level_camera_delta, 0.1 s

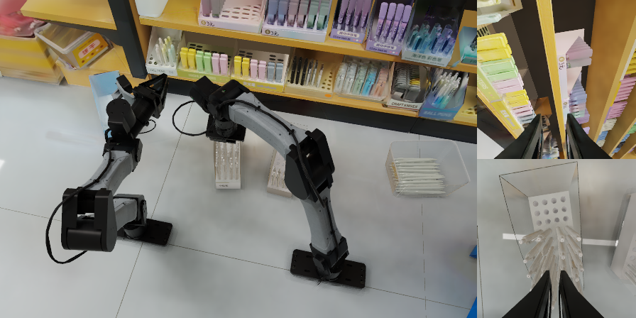R -31 926 659, 2 96 27, 99 2 -14, 10. L -206 810 769, 46 -12 88, 5 -99 -16, 23. Camera 1100, 0 84 54, 100 0 0

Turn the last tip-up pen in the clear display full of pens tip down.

R491509511501491501499 L500500500500500500501
